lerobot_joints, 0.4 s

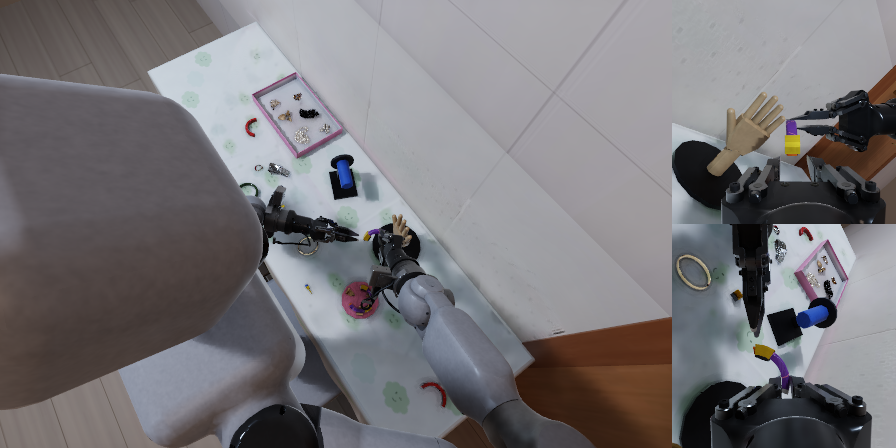R joints -155 -46 83 112 3 -7 -2, 405 52 180, 28 72 -64, 55 43 72, 9. L joints 70 -31 23 -104 -81 -28 24, 344 85 159, 69 -72 -7, -48 -53 69, 29. Camera 107 -174 1105, 21 31 -93, 83 -56 0
{"right_j1.pos": -155.0, "right_j2.pos": -46.0, "right_j3.pos": 83.3, "right_j4.pos": 111.9, "right_j5.pos": 3.4, "right_j6.pos": -7.4, "right_j7.pos": -1.8, "right_grip.pos": 10, "left_j1.pos": 70.0, "left_j2.pos": -30.9, "left_j3.pos": 23.4, "left_j4.pos": -103.7, "left_j5.pos": -81.4, "left_j6.pos": -27.8, "left_j7.pos": 24.2, "left_grip.pos": 33}

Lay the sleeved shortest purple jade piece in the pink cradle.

{"right_j1.pos": -155.0, "right_j2.pos": -46.0, "right_j3.pos": 83.2, "right_j4.pos": 111.9, "right_j5.pos": 3.4, "right_j6.pos": -7.4, "right_j7.pos": -1.8, "right_grip.pos": 0, "left_j1.pos": 72.0, "left_j2.pos": -30.2, "left_j3.pos": 21.6, "left_j4.pos": -104.0, "left_j5.pos": -81.7, "left_j6.pos": -28.5, "left_j7.pos": 25.3, "left_grip.pos": 34}
